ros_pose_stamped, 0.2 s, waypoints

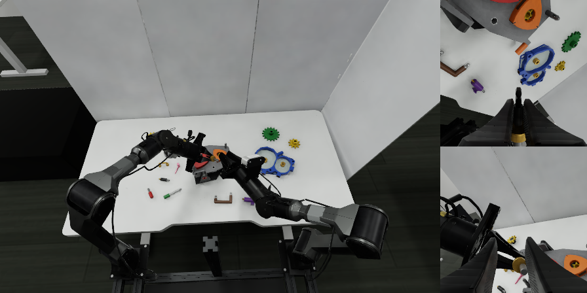R 268 -57 282, 83 55 -4, 46 -73 -50, 27. L 311 7 208, 16 -64 -75, 79 -38 49, 9. Camera -154 -43 970, 56 1 -83, -2 -100 -2
right_pose: {position: {x: 0.2684, y: -0.0570, z: 0.2817}, orientation: {x: -0.721, y: -0.023, z: -0.589, w: 0.365}}
right_gripper: {position: 0.0266}
left_pose: {position: {x: 0.3106, y: 0.0074, z: 0.2082}, orientation: {x: 0.825, y: 0.442, z: -0.087, w: 0.341}}
left_gripper: {position: 0.0094}

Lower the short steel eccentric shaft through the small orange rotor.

right_pose: {position: {x: 0.2685, y: -0.0571, z: 0.2818}, orientation: {x: -0.720, y: -0.023, z: -0.590, w: 0.364}}
right_gripper: {position: 0.0256}
left_pose: {position: {x: 0.3246, y: 0.0045, z: 0.2563}, orientation: {x: 0.750, y: 0.510, z: -0.119, w: 0.405}}
left_gripper: {position: 0.0000}
